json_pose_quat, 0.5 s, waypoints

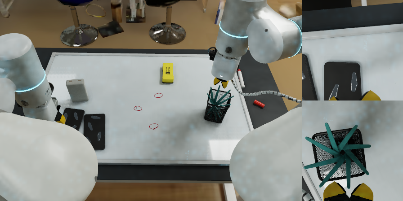R 720 -257 130, -1 0 -100, 46 89 -1, 17. L 593 348 69, 0 0 -100, 19 98 0, 24. Camera 61 34 836, 64 -3 -77, -3 -100 1
{"right": {"position": [0.720, -0.257, 0.130], "rotation": [0.004, -0.236, -0.972, 0.003], "gripper": 0.017}, "left": {"position": [0.593, 0.348, 0.069], "rotation": [0.001, -0.096, -0.995, 0.000], "gripper": 0.024}}

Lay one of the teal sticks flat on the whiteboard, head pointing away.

{"right": {"rotation": [0.004, -0.236, -0.972, -0.001], "gripper": 0.000}, "left": {"position": [0.594, 0.350, 0.069], "rotation": [0.001, -0.095, -0.996, -0.001], "gripper": 0.023}}
